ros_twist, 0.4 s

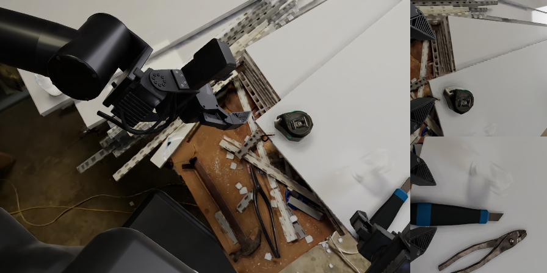R 380 -274 206, 42 -9 -90, 3 -99 11, 61. L 397 122 294, 62 -34 -71, -48 -88 0, 84. Camera 169 23 943, 18 15 -97, 63 -78 0

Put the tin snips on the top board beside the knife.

right_twist: {linear: {x: -0.080, y: 0.102, z: -0.005}, angular: {x: -0.05, y: 0.35, z: 0.59}}
right_gripper: {position: 0.062}
left_twist: {linear: {x: 0.000, y: 0.000, z: 0.000}, angular: {x: 0.00, y: 0.00, z: 0.00}}
left_gripper: {position: 0.084}
